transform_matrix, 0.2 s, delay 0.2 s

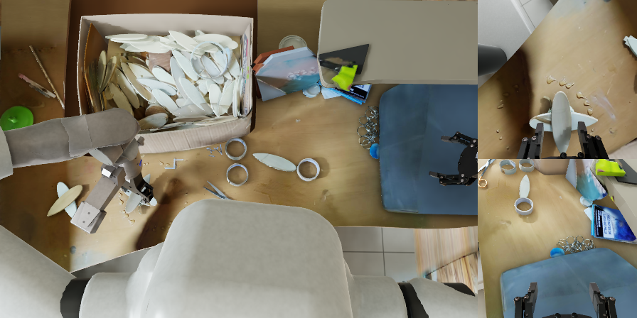R 284 -408 152, 36 61 -71, 93 -33 18, 69. L 221 239 51, -19 10 -98, 47 88 0, 45. Camera 52 6 1021, 25 0 -97, 1 -100 0
right matrix: 0.117 0.927 0.355 0.284 0.720 -0.326 0.612 -0.408 0.684 0.184 -0.706 0.152; gripper: 0.069
left matrix: -0.862 0.472 -0.186 0.221 0.462 0.881 0.096 0.239 0.209 -0.003 -0.978 0.051; gripper: 0.045

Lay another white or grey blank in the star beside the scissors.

right matrix: 0.116 0.928 0.355 0.284 0.721 -0.324 0.612 -0.408 0.683 0.185 -0.706 0.151; gripper: 0.070
left matrix: -0.866 0.465 -0.185 0.220 0.456 0.885 0.095 0.240 0.208 -0.002 -0.978 0.043; gripper: 0.047
